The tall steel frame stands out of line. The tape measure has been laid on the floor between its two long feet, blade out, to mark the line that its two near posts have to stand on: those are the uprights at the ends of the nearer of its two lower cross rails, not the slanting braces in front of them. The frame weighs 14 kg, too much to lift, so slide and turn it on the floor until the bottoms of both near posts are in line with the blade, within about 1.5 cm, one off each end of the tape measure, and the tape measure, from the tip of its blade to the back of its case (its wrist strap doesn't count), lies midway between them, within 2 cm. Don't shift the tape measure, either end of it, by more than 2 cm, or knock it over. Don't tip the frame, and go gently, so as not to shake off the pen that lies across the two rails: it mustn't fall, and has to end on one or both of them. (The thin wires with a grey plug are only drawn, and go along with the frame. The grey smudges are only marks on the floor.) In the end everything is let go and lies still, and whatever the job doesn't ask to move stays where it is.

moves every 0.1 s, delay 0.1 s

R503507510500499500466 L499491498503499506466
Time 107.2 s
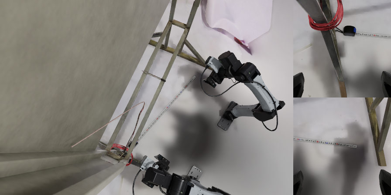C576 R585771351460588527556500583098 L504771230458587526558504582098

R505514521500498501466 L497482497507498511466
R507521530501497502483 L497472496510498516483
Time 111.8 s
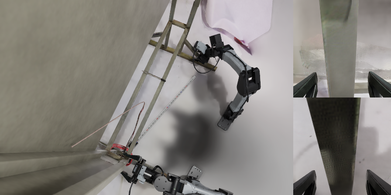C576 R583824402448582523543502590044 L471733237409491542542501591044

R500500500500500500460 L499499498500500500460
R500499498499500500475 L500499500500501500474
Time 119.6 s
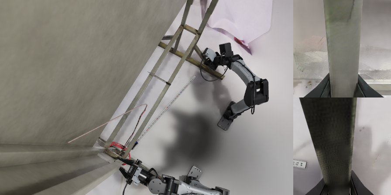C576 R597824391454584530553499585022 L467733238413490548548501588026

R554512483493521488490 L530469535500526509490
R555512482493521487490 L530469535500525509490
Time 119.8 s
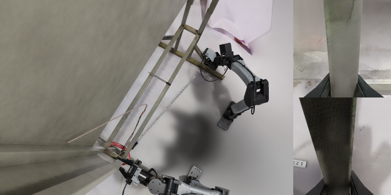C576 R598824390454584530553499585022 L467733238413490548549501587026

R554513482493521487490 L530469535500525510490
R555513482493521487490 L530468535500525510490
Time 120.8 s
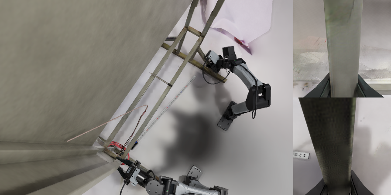C576 R602824386455584531556499583022 L466733238415490552552501585026

R556514480493522486490 L530468534500524510490
R556514480493522486490 L530468534500524510490
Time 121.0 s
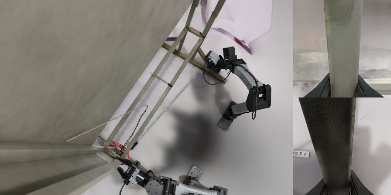C576 R602824385455584532557499582022 L465733238415490552553501585026

R556514480493522486490 L530468534500524510490
R555515481493522486490 L531468534501524510490
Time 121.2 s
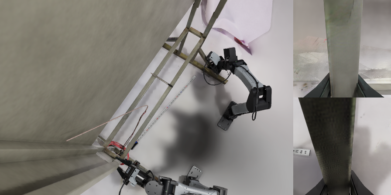C576 R603824384456584532558499582022 L465733238416490553553501585026

R555515481493522486490 L531468534500523510490
R555515480493522486490 L531468534500523510490
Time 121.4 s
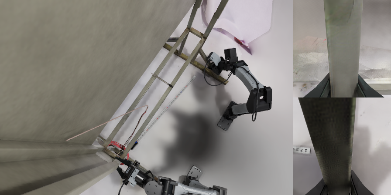C576 R604824383456584532558499581022 L465733238416490554554501584026

R556515480493522486490 L531468534500523510490
R556515480493522485490 L531468534500523510490
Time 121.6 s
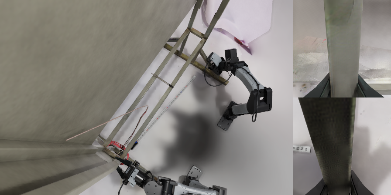C576 R605824382456584533559499581022 L465733239417490554555501584026

R556515480493522485490 L531468534500523510490
R555515480493522485490 L530468534500523510490
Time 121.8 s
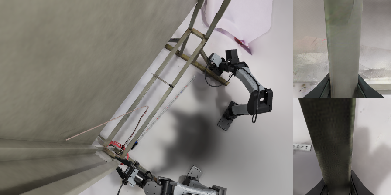C576 R606824382456584533559499581022 L465733239417490555555501583026

R556515480493522485490 L530468534500523510490
R556515480493522485490 L531468534501523510490
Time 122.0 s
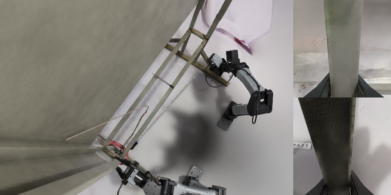C576 R606824381456584533560499580022 L464733239417490555556501583026

R556515480493522485490 L531468534501523510490
R556516480493522485490 L531468534500523510490
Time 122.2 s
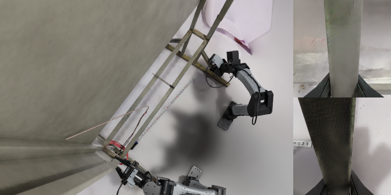C576 R607824380457584533560499580022 L464733239418490556556501583026

R555516480493523485490 L531468534500522510490
R555516480493523484490 L531467534500522510490
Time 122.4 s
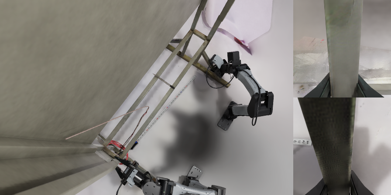C576 R608824379457584534561500579022 L464733239418490557557501582026

R556516480493523484490 L531468533500522510490
R546513483495519487490 L525472528500519508490
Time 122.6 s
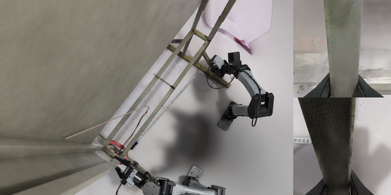C576 R609824378457584534561499579022 L464733239419490557558501582026

R537511487496515490490 L520478523500516506490
R529509490497512493490 L516482518500513505490
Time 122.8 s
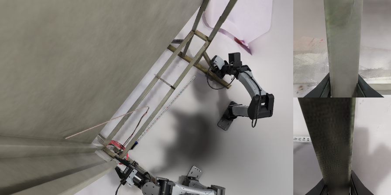C576 R609824378457584534562499579022 L464733239419490558558501582026

R524507491498509495490 L513485515500511504490
R520506492498508496490 L510488512500510503490
R519506492499507497490 L509489511500509502490
R516505493499506498490 L508491509500508502490
R514504493499504499490 L506492507500507501490
R511503493500503500490 L504494506500506501490
R509502494500502500490 L503496504500505500490
R506501494501501501490 L501497502500504500490
R504500494501500502490 L500499501500504499490
R505500494 L501499502500504499490
R505501493 L501498503500504499490
R505501493 L501498503500504499490
R505501493 L501498503500504499490
R505501493 L501498503500504499490
R505501493 L501498503500504499490
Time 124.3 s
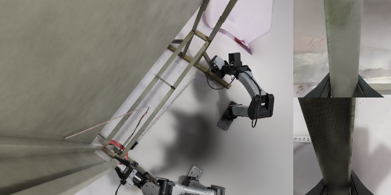C576 R609824378457584534562499579022 L464733239419490558558501582026

R504500494 L501498503501504500490
R504501494 L501498503501504500490
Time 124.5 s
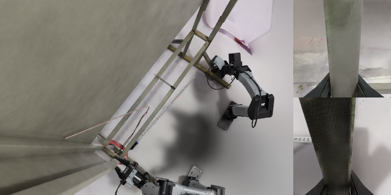C576 R609824378456583535562499579022 L464733239419491558558501581027

R504500494 L501499503501504500490
R504500494 L501499503501503500490
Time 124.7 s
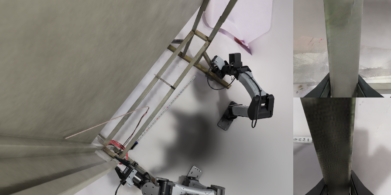C576 R609824378456583535562499579022 L464733239419491559559501581027

R504500495 L501499503501503500490
R504500495 L501499502
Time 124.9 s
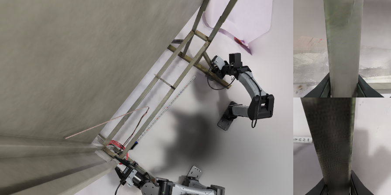C576 R609824378456583535562499579022 L464733239420491559559501581027

R504500494 L501499502
R504500494 L501499502
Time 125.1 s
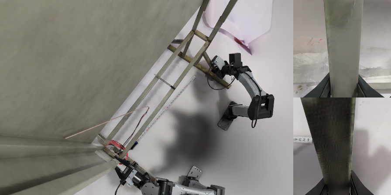C576 R609824378456583535561499579022 L464733239420491559559501581027

R504500495 L501499503
R504500494 L501499502
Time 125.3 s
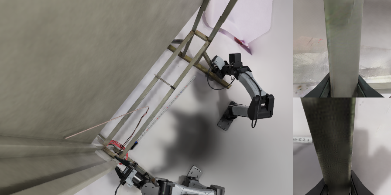C576 R609824377456583535561499579022 L464733239420491559559501580027

R513504495498504497490 L507492508501505502490
R521508496496507494490 L513486515501507504490
R530510494495511491490 L518481520501511506490
R539513492494515488490 L523475524501513508490
R544514490493517486490 L526472527501515508490
R548515489492519484490 L529470530501516509490
R550516489492520483490 L531468531502517510490
R551516489492521483490 L533467532502518511490
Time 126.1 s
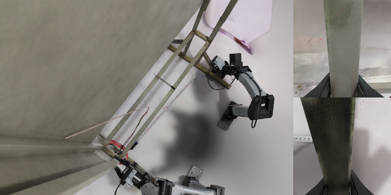C576 R610824377456583534561500579022 L464733239420491559560501580027

R551516489492521483490 L533467532502518510490
R551516488492521483490 L533467532501518510490
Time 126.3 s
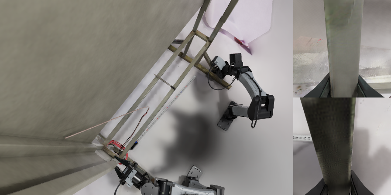C576 R610824377456583534561500579022 L463733239420491560560501580027

R551516488492521483490 L533467532501518510490
R551516488493521483490 L533467532501518510490
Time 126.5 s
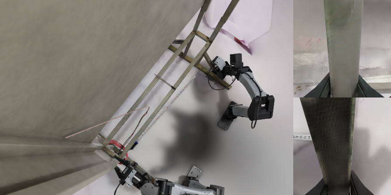C576 R610824376456583534562500579022 L463733239421491560560501580027

R552516487493521482490 L533467532501518510490
R552517486493522482490 L532467532501518511490
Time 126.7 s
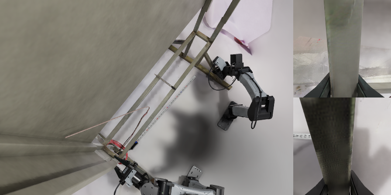C576 R611824376456583534562500578022 L463733240421491560561501579027

R552517486493522482490 L532467531502518511490
R552517486493522482490 L532467531502518510490
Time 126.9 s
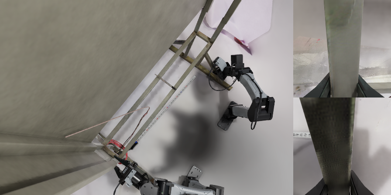C576 R611824375456583535563500578022 L463733240421491561561501579027

R552517486492522482490 L532467531501518510490
R552517486492522482490 L532467531501517510490
